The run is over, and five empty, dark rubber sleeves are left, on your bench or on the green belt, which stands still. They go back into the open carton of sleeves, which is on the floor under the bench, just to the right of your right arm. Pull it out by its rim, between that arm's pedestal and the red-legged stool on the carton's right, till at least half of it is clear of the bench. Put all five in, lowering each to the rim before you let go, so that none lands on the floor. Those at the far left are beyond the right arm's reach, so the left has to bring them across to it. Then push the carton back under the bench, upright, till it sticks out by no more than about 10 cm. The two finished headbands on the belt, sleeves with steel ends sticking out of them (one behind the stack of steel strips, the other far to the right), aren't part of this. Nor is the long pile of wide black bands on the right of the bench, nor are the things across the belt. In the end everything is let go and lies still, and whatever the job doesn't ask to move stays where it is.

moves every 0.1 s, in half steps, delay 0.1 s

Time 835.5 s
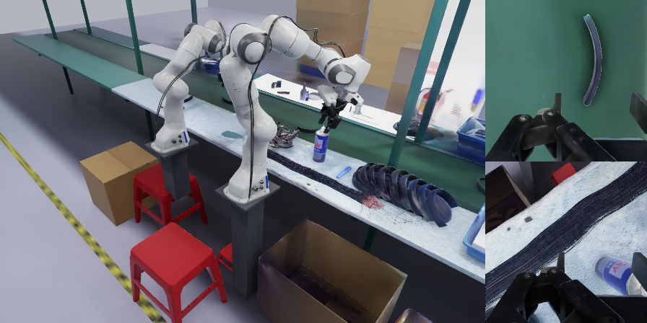C533 R594669591467594509482484597069e507566553 L475706827500600500422500438070e450597717

R459450686494478497500 L503496497
R444468685493478496500 L501496496
R434484684493478496500 L500498497
R424506682493478499500 L499498496
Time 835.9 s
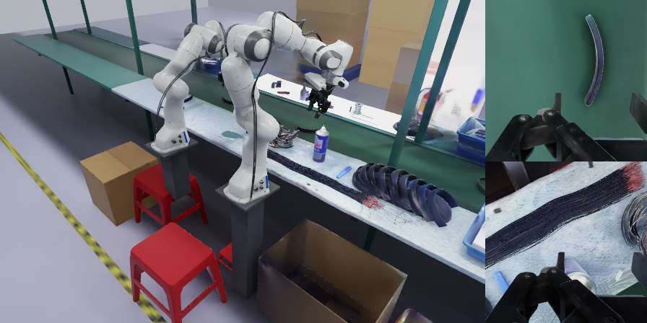C533 R586664616470595500466490593069e508566555 L475706828500600500422500438070e449597718

R420522681494480500500 L499498496
R420538681501478496500 L499498496
R419548682507478493500 L499498496
R413554682510476490500 L499498496
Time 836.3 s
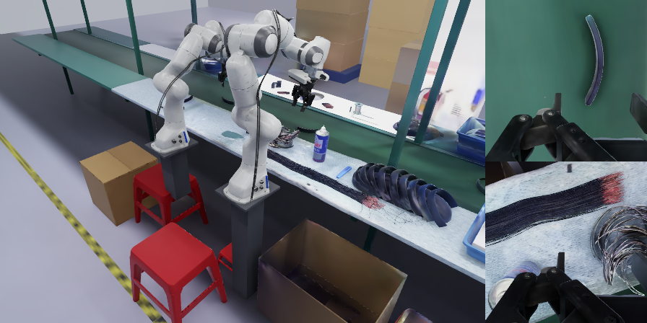C533 R571668638474596492451494587069e510565560 L475706828500600500422500438070e449597718

R409558681513476490500 L499498496
R404562679514476489500 L499498496
R400564678516476490500 L499498496
R399568676514476489500 L499498496
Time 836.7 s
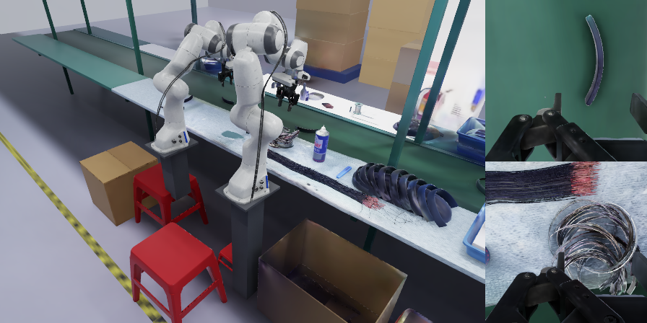C533 R557677659483598493436495576069e514565567 L475706828500600500422500438070e449597718

R400570675511476489500 L499500496
R400576675510476487500 L497500497
R399580676510476490500 L497502497
R400580672509478492500
